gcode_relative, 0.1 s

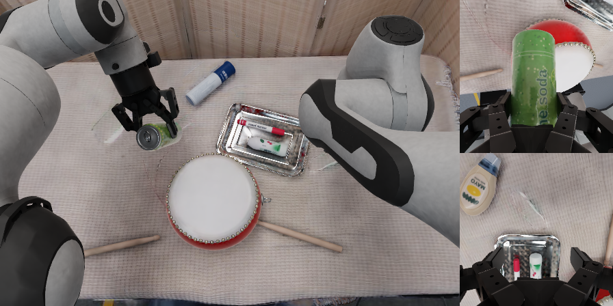R 558 -221 191, 0 0 -100, -96 26 0, 85. L 527 169 236, -59 -30 -75, 17 -95 25, 53. Camera 225 -9 871, 38 3 -92, 3 -100 -2

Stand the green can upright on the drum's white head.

T1 G91 G1 X-0.1 Y-0.1 Z-0.3 A0.0 B0.0 C0.0 S84.9
T2 G91 G1 X-9.7 Y-10.5 Z1.4 A0.2 B3.3 C2.0 S13.2
